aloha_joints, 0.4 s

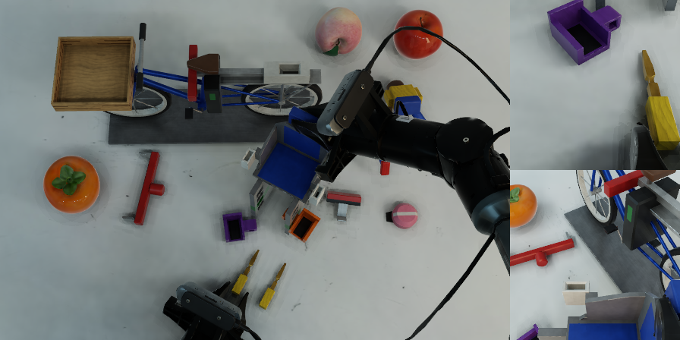R joints 10 107 -76 74 45 -100, 441 -66 181, 40 75 -53, 88 -48 -2, 14. L joints -68 111 -26 -48 -50 8, 235 26 14, 73 -37 -57, -46 -89 -1, 24. Camera 96 -8 934, 34 1 -94, 2 -100 0
[-1.189, 1.934, -0.458, -0.833, -0.873, 0.136, 0.24, 0.173, 1.869, -1.325, 1.284, 0.782, -1.752, 0.14]

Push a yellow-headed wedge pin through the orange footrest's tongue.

[-1.161, 1.960, -0.489, -0.810, -0.882, 0.121, 0.25, 0.166, 1.885, -1.335, 1.291, 0.752, -1.758, 0.00]
